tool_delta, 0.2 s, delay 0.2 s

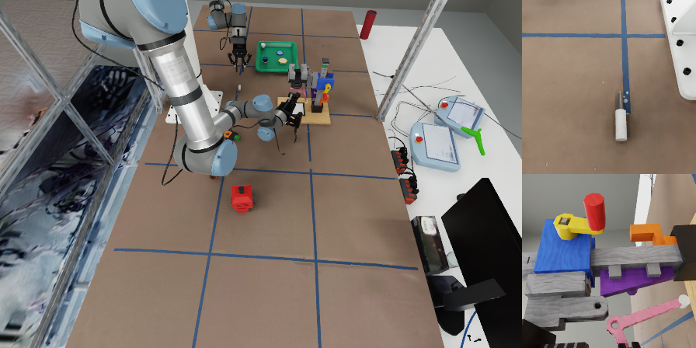R 193 874 1076, 53 0 85, -1 100 1, 8. L -111 933 1366, -1 86 -51, -100 1 5, 34. Camera 1005, 1 82 57, 100 -1 0

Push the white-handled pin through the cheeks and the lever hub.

R503496501499499500492 L499499500500500500501
